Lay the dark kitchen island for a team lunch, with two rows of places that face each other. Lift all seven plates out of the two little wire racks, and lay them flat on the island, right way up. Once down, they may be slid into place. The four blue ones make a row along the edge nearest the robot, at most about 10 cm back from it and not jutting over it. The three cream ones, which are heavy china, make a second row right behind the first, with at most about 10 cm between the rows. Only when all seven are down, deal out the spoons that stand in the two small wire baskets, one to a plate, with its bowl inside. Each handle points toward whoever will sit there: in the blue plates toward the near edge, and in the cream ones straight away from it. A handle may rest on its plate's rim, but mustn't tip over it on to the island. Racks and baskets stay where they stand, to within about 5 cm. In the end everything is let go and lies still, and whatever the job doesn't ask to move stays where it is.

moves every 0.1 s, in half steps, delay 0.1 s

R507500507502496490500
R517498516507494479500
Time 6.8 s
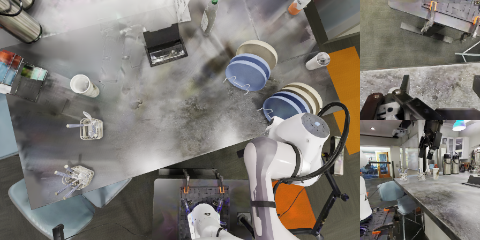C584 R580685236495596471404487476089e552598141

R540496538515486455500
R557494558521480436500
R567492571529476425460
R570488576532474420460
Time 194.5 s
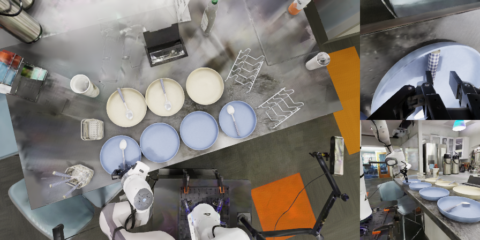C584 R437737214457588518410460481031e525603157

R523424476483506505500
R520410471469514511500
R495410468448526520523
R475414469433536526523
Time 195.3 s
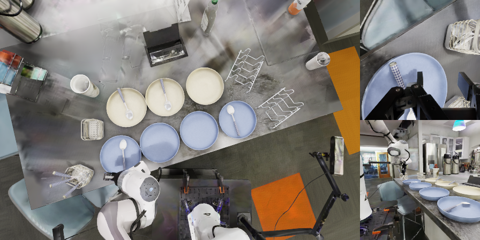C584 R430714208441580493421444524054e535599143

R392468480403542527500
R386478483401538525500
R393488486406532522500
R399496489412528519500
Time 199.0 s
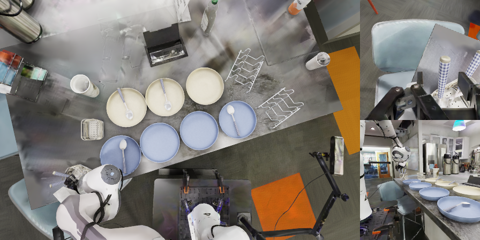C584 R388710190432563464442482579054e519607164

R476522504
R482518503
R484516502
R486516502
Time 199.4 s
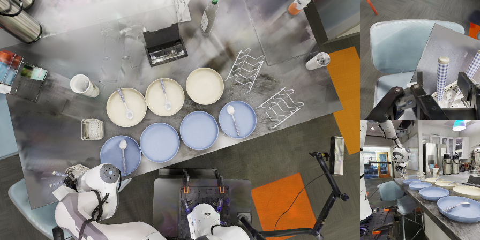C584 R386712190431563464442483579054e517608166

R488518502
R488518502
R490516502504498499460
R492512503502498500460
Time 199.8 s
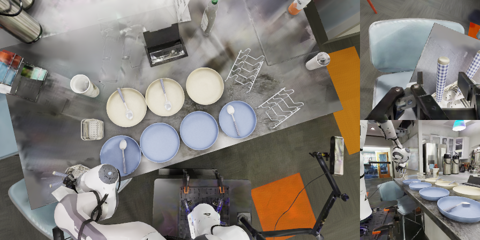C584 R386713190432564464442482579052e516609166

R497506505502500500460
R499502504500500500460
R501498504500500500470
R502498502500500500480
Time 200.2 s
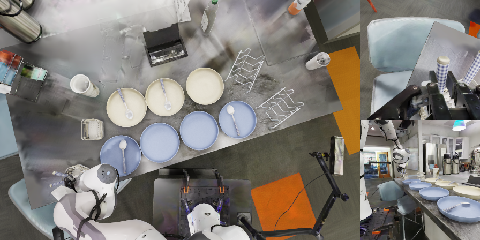C584 R384714191432564464441482579017e515610167

R504498499500500500486
R504498499500500500486
R504498499500500500486
R504498499
R504498499
R504498499
R504498499
R504498499
R504498499
R504498497
R504498497
R504498497
R504498497
R504498497
R504498497
R503498495
R503498495
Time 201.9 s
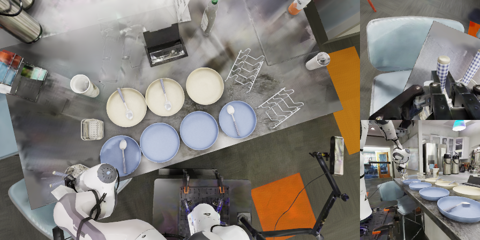C584 R384714191432564465442481579014e515610167

R503498495
R501498496
hold
hold
hold
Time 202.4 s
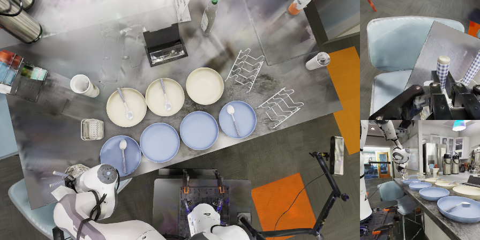C584 R385714191432564465441481579014e516610167

hold
R499492496
R499484494
R496466488
R495448483
R495436479
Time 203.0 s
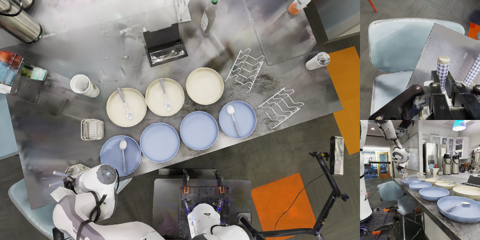C584 R385712190432564464441481578014e516609166

R497430478
R498426476
R500426476
R499412470
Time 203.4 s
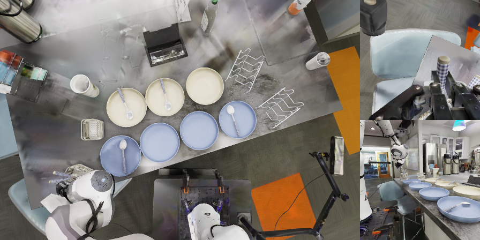C584 R383701186431562464442480579014e519606160

R499398466
R509412478507494509490
R517430493514488522490
R550458525525472531490
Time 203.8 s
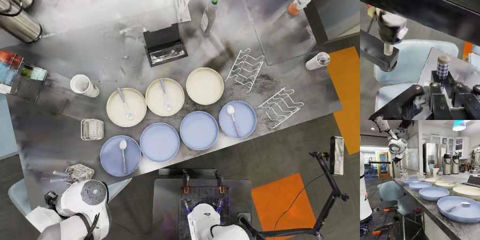C584 R383686181430561464441477577014e524603154

R583480554535458531490
R616494583543450520490
R634500597550448509490
R648510597554452496490
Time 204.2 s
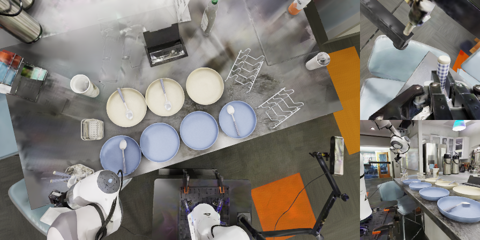C584 R394681188429558459431457558014e530601150

R654520592557456489490
R659532585556464485490
R664540582556468481490
R670550581552472482490
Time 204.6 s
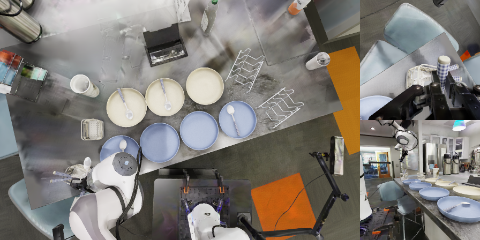C584 R416683203439570463420447529014e536599146

R672558581550476480490
R674568577546478483490
R673574575542480483490
R671584571540484484490
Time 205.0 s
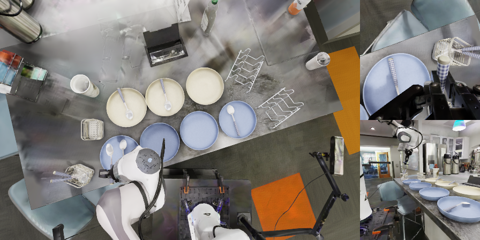C584 R441691214449582473415449507014e541598140

R667592572540486486490
R662602566538488486490
R659610561536490486490
R652618552534490487490
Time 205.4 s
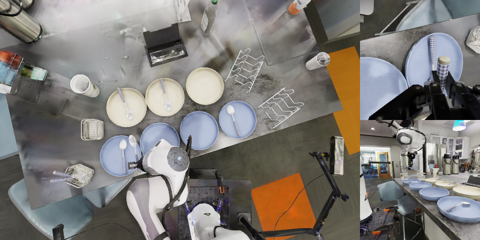C584 R465704223454587483412452494014e544598136

R644624545532490487490
R610624534526492488490
R577622527523494490490
R538608523515496494490
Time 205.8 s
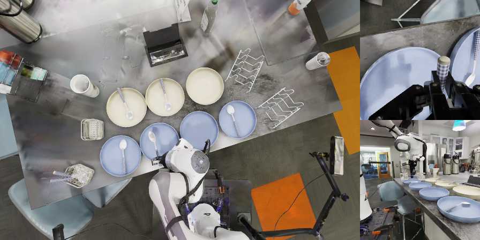C584 R485721226458590493411457485014e545598137

R516598524509496495490
R502576526507496495490
R494562527508498497490
R490544528508498497490
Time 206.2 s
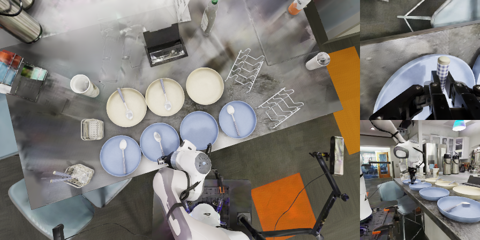C584 R489734226459591495411459483014e543598143

R490534526508498497490
R490522528508498497490
R490514528508498497490
R490512528506498497490
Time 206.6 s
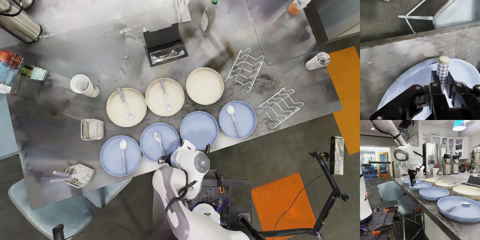C584 R489737226459591495410459483014e542599147

R490510528506498497490
R490510528506498497490
R490510528506498497490
R489510524506498497490
R491510518
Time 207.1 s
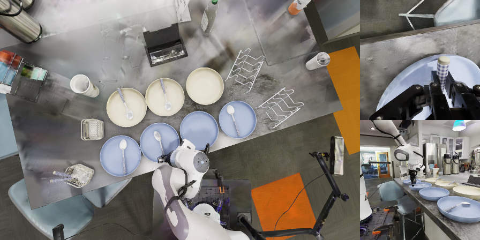C584 R489738228460591496410460482014e541599148

R496506511
R499502504
hold
R502496500
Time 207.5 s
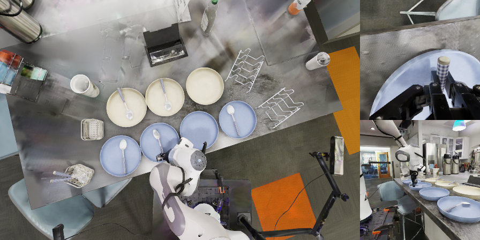C584 R488739229461592497410461481014e540599151

R504496497
R504496497
R504496497
R504496497
R504496497
R504496497
R504496497
R504496497500500502516
R504496497500500502516
R505490495500500500516
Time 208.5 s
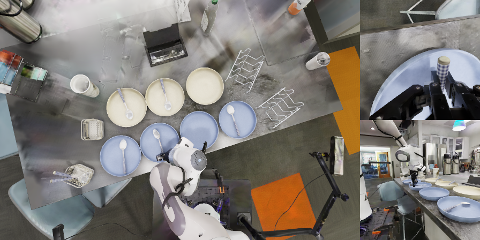C584 R488739230460592497410460481018e540599151

R507484495500500500507
R513462494
R519440491
R512424488488506502500
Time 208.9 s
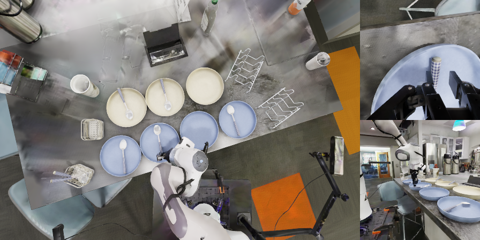C584 R488736231459591499410460481030e541599148

R507414483478512503500
R464416477463526508500
R423420475451536511500
R385432473445544512500
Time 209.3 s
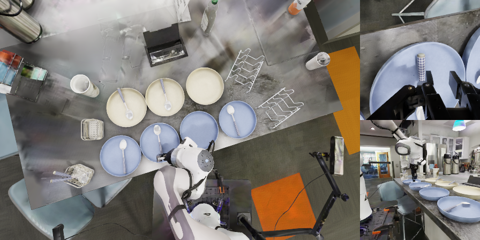C584 R487724229455589494411454491030e544598140

R360444473443546513500
R340454470443548511500
R331464469443550511500
R327472470443550509500
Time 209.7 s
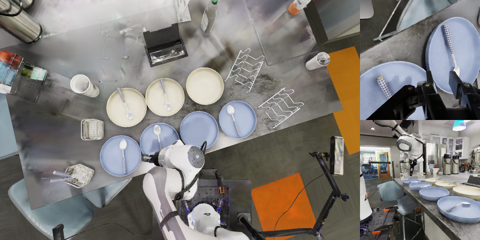C584 R468714225446583486417449523030e543598140

R327476470440552507500
R328478474440552505500
R329480478442554503500
R329486482441554501500
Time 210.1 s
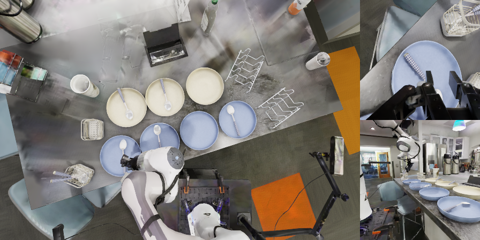C584 R445708219437575480430456555030e539599144

R329490482441554501500
R329494482439554499500
R328496484439556499500
R330500484437556497500
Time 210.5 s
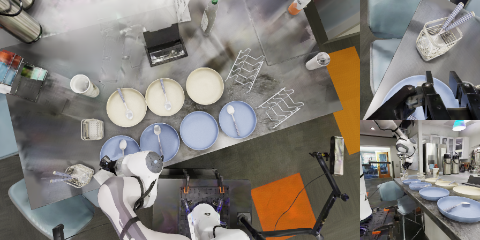C584 R422703214430568479448473581030e534600150

R330502484435556498500
R344508485439550497500
R357514489443546499500
R388522497455536499500
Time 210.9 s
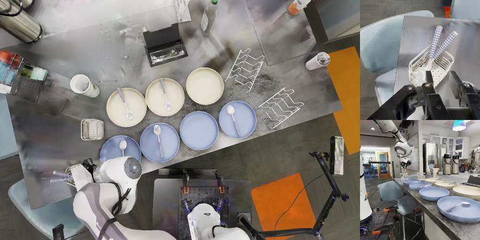C584 R401701209425563479471498596030e527603157

R413526501463528498500
R440524507475518498500
R459520508484512498500
R469516509490508498500
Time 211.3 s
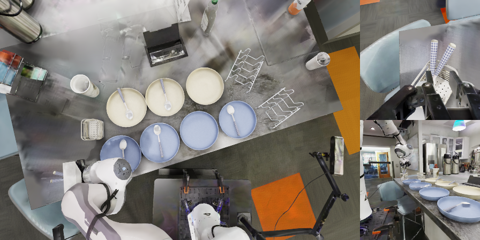C584 R391702208423560479482512598030e522605163

R475514506492506499500
R478514503492506499500
R478514503491506497500
R480514503493504497500
